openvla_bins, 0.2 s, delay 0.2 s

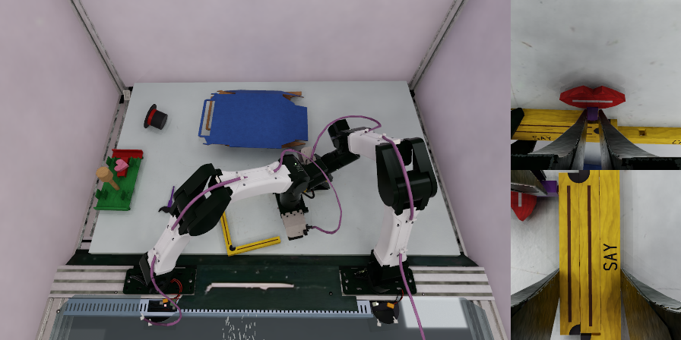R 166 40 1030, -75 46 48, -21 -85 49, 55. L 97 99 993, 6 49 87, -98 21 -5, 10. Camera 941, -3 -49 -87

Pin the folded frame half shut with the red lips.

128 128 128 128 128 128 43 127 126 129 131 128 128 0
